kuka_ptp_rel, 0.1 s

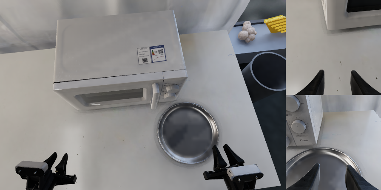R joints 2 24 -3 1 5 6, 211 -280 177, 93 6 -36, 2 -99 -10, 31. L joints -6 48 -13 -1 7 -1, 238 247 143, 78 -17 -60, -18 -98 3, 31. Camera 200 -29 785, 34 -3 -94, -10 -100 0

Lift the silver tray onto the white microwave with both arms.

R: PTP_REL {A1 -0.34, A2 6.55, A3 -0.59, A4 0.81, A5 -2.76, A6 1.44}
R: GRIP(31.3)
L: PTP_REL {A1 -4.34, A2 5.71, A3 -2.00, A4 -3.79, A5 -3.22, A6 0.53}
L: GRIP(31.2)
